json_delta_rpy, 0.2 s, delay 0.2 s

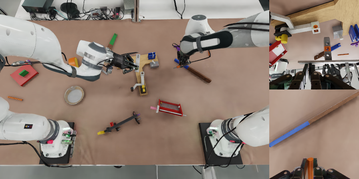R 446 -305 97, -20 -3 -98, -91 -37 20, 13. L 376 15 195, -3 -83 -56, 99 -9 8, 7. Camera -53 19 934, 35 1 -94, 0 -100 -1

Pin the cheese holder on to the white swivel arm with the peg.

{"right": {"position": {"x": -10.3, "y": 25.3, "z": -5.5}, "rotation": {"roll": -1.7, "pitch": 0.6, "yaw": -4.9}, "grip": 0.00}, "left": {"position": {"x": -4.5, "y": -5.6, "z": -12.0}, "rotation": {"roll": -0.4, "pitch": 1.0, "yaw": 1.2}, "grip": 0.00}}
